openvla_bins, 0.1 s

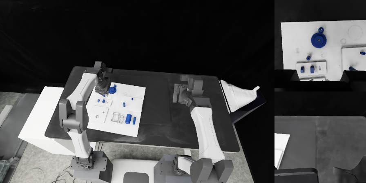R 249 41 836, 1 -20 98, 100 5 0, 72. L -209 23 950, 10 28 95, 97 18 -16, 31. Camera 913, 3 -56 -83

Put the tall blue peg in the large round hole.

128 128 128 128 128 128 248 139 129 128 130 131 133 110
